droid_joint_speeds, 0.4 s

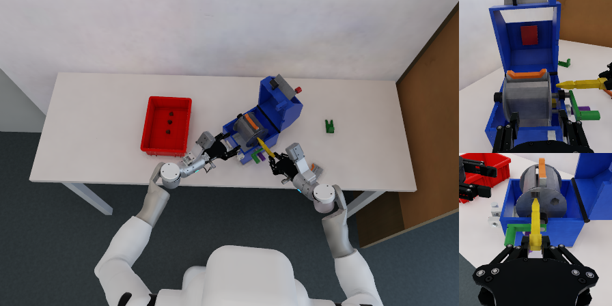R joints 10 27 -17 -109 19 43 18, 511 -101 149, 71 53 -46, 61 -80 1, 16. L joints -25 29 33 -83 -32 9 -26, 560 46 155, 62 -76 -21, -78 -63 0, 55. Camera 30 42 1267, 40 1 -92, 5 -100 1

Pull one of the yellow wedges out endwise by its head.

[-0.45, 0.24, 0.22, -0.05, 0.05, -0.35, 0.11, 1.00, 0.00, 0.00, 0.00, 0.00, 0.00, 0.00, 0.00, 0.22]
